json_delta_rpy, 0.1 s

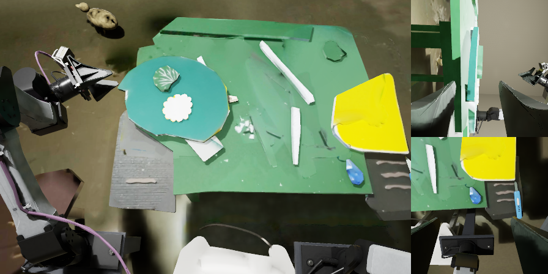R 273 -358 301, 46 -1 -89, -1 -100 1, 87. L 442 297 13, 59 -81 -3, 3 -1 100, 52. Camera 57 -5 714, 31 4 -95, 5 -100 -3

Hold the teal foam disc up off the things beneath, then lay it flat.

{"left": {"position": {"x": -0.7, "y": -3.0, "z": -0.8}, "rotation": {"roll": -0.1, "pitch": 0.1, "yaw": -0.2}, "grip": 0.59}}
